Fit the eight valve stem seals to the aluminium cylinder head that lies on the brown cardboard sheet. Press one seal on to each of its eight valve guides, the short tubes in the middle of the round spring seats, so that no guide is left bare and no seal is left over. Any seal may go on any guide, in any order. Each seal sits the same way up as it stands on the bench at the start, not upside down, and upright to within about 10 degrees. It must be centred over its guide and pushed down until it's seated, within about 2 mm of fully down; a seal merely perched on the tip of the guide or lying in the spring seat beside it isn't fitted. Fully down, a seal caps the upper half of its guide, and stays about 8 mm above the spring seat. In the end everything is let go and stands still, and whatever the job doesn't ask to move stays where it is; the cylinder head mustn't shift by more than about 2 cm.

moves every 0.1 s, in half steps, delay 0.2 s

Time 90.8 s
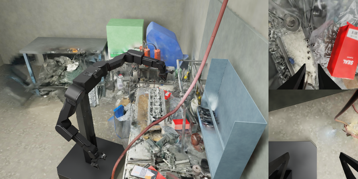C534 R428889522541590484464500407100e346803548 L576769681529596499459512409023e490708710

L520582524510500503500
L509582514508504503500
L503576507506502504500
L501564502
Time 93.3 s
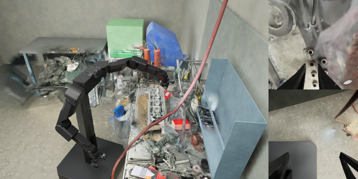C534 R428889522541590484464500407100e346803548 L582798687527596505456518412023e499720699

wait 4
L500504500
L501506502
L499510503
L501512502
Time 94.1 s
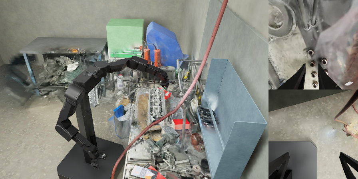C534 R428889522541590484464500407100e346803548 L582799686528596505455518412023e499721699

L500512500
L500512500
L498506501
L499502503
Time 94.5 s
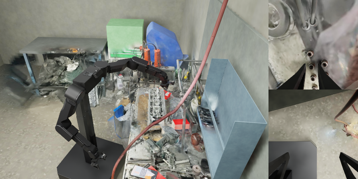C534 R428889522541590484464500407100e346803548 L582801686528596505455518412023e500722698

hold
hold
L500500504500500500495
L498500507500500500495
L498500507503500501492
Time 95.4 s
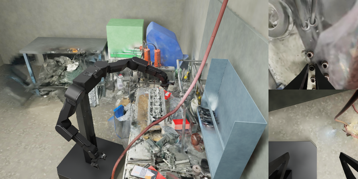C534 R428889522541590484464500407100e346803548 L582802687528596505455518412012e500722698

L499498503500500500495
L499500503500500500495
L499490503500500500506
L498480501
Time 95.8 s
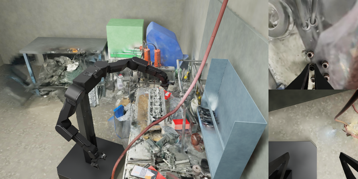C534 R428889522541590484464500407100e346803548 L582802687528596505455518412010e500722698

L500458500
L504438499
L509408501
L507392502
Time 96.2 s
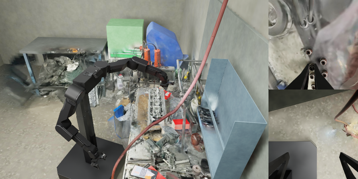C534 R428889522541590484464500407100e346803548 L581799687525597506454517413010e499721699

L499382492498494494500
L492378484498490494500
L468394455495490493500
L450408436495488493500e464478541
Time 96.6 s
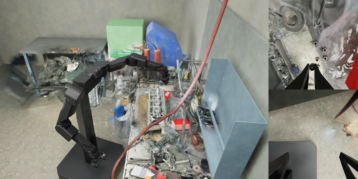C534 R428889522541590484464500407100e346803548 L580781687525597508458518411010e496713704

L441430428497494497500e470486533
L450442431496496495500
L454446441498494494500
L469458463498496494500
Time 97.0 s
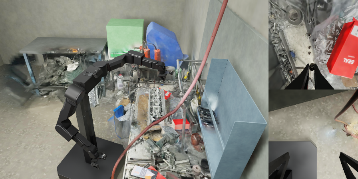C534 R428889522541590484464500407100e346803548 L571768678525596510468518407010e491709710

L469458463496496495500
L460454464497490497500e492468501
L455444451498492494500e493458498
L469458463
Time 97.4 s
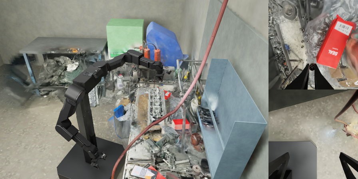C534 R428889522541590484464500407100e346803548 L564762671525596512474518405010e489707711

L470474454499498498500
L466474444499490498500
L464462422499494496500e518456463
L477468440e511452468
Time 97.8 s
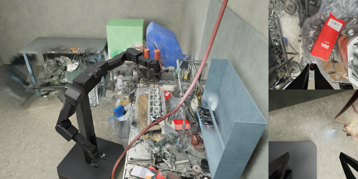C534 R428889522541590484464500407100e346803548 L557756665524596513482517403010e489702710

L483476444501498497500
L486486441501488497500
L482488419500490500500
L486488435
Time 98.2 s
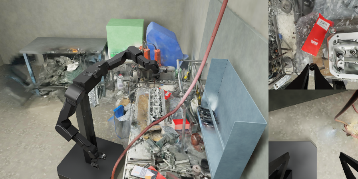C534 R428889522541590484464500407100e346803548 L553752654525596514489517402010e492696703

L491492442499496498500e519464448
L492492439497488499500e519460437
L496482422504492494500
L498482439500496496500
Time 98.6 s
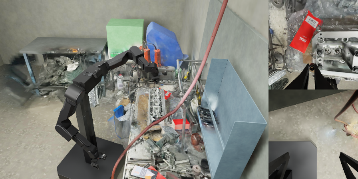C534 R428889522541590484464500407100e346803548 L550752642522596515494516401010e497692693

L497488448499494498500
L497490441497488499500e513476439
L494492419497490499500e516472419
L499486442
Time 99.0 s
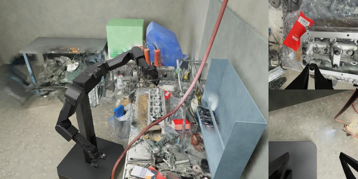C534 R428889522541590484464500407100e346803548 L549751630523596517499517401010e501688681

L502484450500496496500
L499490447497492497500
L497494441
L494520451498500501500e509502451
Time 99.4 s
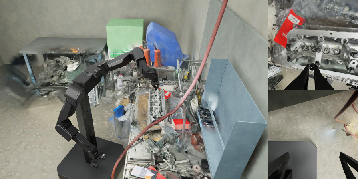C534 R428889522541590484464500407100e346803548 L548751619523596518503518402010e504686669

L500544472e514518463
L509558495504494499500
L503570503
L501560508
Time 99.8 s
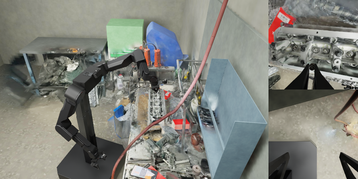C534 R428889522541590484464500407100e346803548 L547756610523596517503516401010e506688662

L503544507
L504532509
L502530512
L502526512
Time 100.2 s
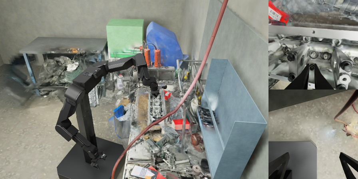C534 R428889522541590484464500407100e346803548 L547767610523596518503518402010e509696661

L503512507
L502508506
L504508505
L503514507
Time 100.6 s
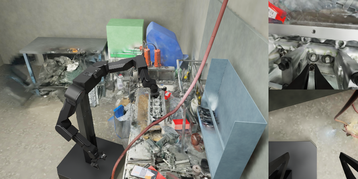C534 R428889522541590484464500407100e346803548 L547772611522596518503517402010e510701661

L503510507
L505508507
L505508507
L505510507
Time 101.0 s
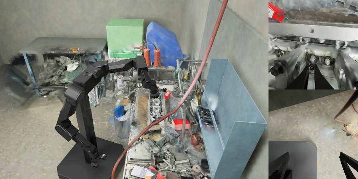C534 R428889522541590484464500407100e346803548 L547775611522596518503517402010e511703661

L504504509
L505498509
L505496507
L505496507
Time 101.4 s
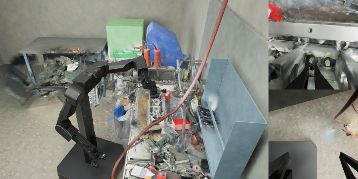C534 R428889522541590484464500407100e346803548 L547776611522596518502517402010e511704661

L505496507
L505496507
L504498505
L503498503
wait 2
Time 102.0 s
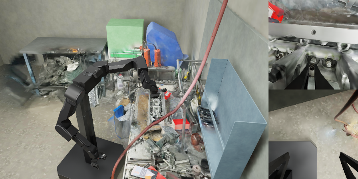C534 R428889522541590484464500407100e346803548 L548776611522596518504517402010e511704662

hold
L501500502
L503500503
L503502503
L503502501
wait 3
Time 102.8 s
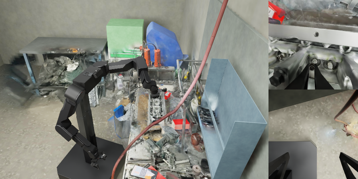C534 R428889522541590484464500407100e346803548 L548776612522596518505517402010e511704662

hold
L501500497
hold
L499504498
L499508498
L497510499
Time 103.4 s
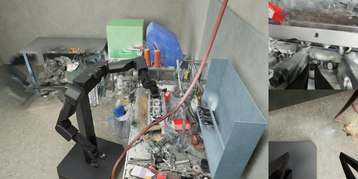C534 R428889522541590484464500407100e346803548 L548776612523596518505517402010e511705662

L499508498
L497506499
L497506499
L497504499
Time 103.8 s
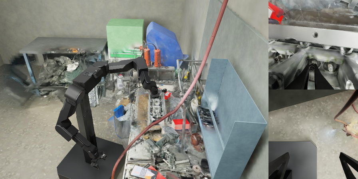C534 R428889522541590484464500407100e346803548 L548778612523596518505517402010e511706662

L499504498
hold
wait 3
L499500498500500500514
L500498500
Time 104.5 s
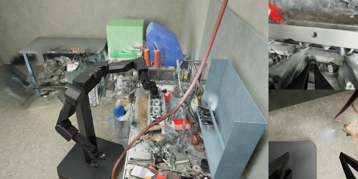C534 R428889522541590484464500407100e346803548 L548779612523596518505517402010e511706662

L499492503
L500484506500498500493
L501474504500498500495
L503466501499498498495
